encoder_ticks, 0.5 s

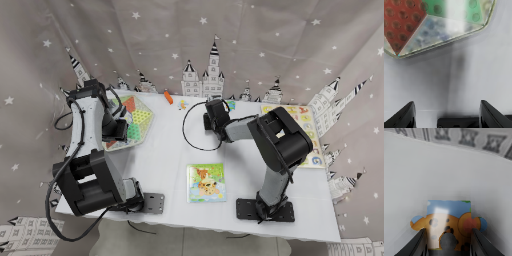R joints 32 106 44 16 15 14, 380 -40 14, 70 14 -70, 22 -98 2, 38. L joints 21 76 61 -76 0 21, 189 306 131, -2 0 -100, 0 -100 0, 55. Camera -120 20 827, 47 3 -88, 6 -100 0
2417,3257,2545,2230,2220,2202,38,2292,2908,2745,1178,2045,2292,55

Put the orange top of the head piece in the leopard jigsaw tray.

2438,3235,2526,2225,2231,2231,55,2292,2908,2745,1178,2045,2292,55
